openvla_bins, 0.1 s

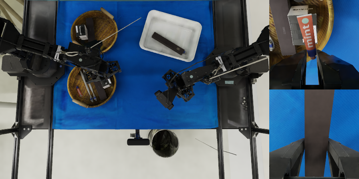R 181 -6 872, -6 16 99, -68 -73 8, 27. L -133 -59 844, 2 12 99, 94 -35 2, 11. Camera 958, 1 -12 -99

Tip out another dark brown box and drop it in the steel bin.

127 129 128 128 127 121 2 120 131 128 128 128 129 0
